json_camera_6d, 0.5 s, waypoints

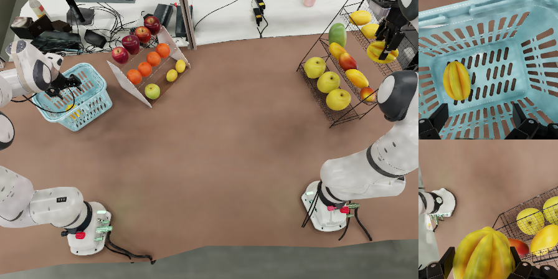R 639 -325 908, -6 72 69, 16 -68 72, 75. L -670 -223 1168, -1 28 96, 88 -46 14, 89. Camera 1158, -2 -40 -92
{"right": {"position": [0.639, -0.325, 0.908], "rotation": [-0.985, -0.154, 0.075, 0.161, -0.676, 0.719], "gripper": 0.075}, "left": {"position": [-0.670, -0.223, 1.168], "rotation": [-0.479, -0.843, 0.243, 0.878, -0.459, 0.139], "gripper": 0.089}}

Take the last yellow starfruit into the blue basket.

{"right": {"position": [0.424, -0.333, 0.915], "rotation": [-0.868, -0.446, -0.217, 0.094, -0.578, 0.811], "gripper": 0.034}, "left": {"position": [-0.491, -0.258, 1.081], "rotation": [-0.189, -0.961, 0.202, 0.898, -0.252, -0.360], "gripper": 0.089}}
